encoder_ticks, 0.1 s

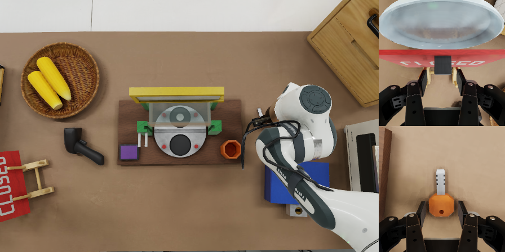R joints 10 23 0 -111 1 134 -2, 610 -253 1, 0 3 -100, 24 -97 -3, 50. L joints 6 -18 14 -135 12 118 -89, 408 594 177, -3 12 -99, 97 26 1, 50. Camera 484 11 870, 13 1 -99, -1 -100 -1
2163,2309,2053,790,2061,3570,2024,50,2118,1847,2207,515,2182,3394,1036,50

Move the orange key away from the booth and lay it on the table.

2162,2319,2054,799,2063,3576,2024,50,2113,1830,2193,578,2176,3306,1036,50
